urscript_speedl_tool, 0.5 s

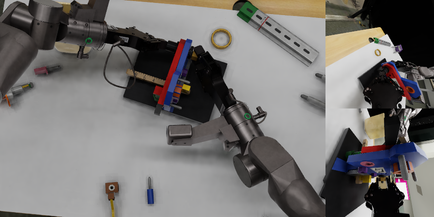R 74 1009 322, -43 19 88, 8 -97 25, 26. L 0 1008 348, 87 50 1, 42 -71 -57, 0. Camera 1087, 0 98 20, 100 0 0

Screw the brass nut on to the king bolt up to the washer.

speedl(in_tool([0.001, 0.002, 0.000, 0.50, 0.01, 0.47]), a=5) # right
rq_move(181) # right
speedl(in_tool([0.000, 0.000, 0.000, 0.00, 0.00, 0.00]), a=5) # left
rq_move(255) # left
